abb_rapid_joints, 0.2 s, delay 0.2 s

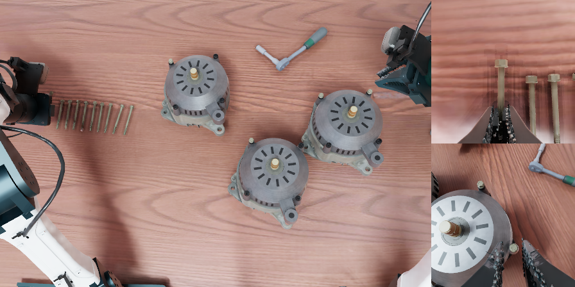R joints -13 112 99 -73 -44 -82, 399 -230 190, 22 67 -71, 94 -33 -2, 16. L joints 32 122 78 -27 16 35, 406 467 24, 42 -3 -91, -9 -100 0, 3. Camera -3 1 921, 35 8 -93, 5 -100 -7
T_ROB_R: MoveAbsJ [-13.1,111.7,98.5,-73.0,-44.4,-82.4], vmax, fine, tool0;
T_ROB_R: g_MoveTo 15.6;
T_ROB_L: MoveAbsJ [31.8,121.5,77.9,-27.2,15.7,35.4], vmax, fine, tool0;
T_ROB_L: g_MoveTo 2.9;

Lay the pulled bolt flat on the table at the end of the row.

T_ROB_R: MoveAbsJ [-12.5,112.7,100.1,-73.2,-44.7,-82.5], vmax, fine, tool0;
T_ROB_R: g_MoveTo 16.2;
T_ROB_L: MoveAbsJ [32.1,121.5,75.9,-26.1,15.9,35.3], vmax, fine, tool0;
T_ROB_L: g_MoveTo 0.0;
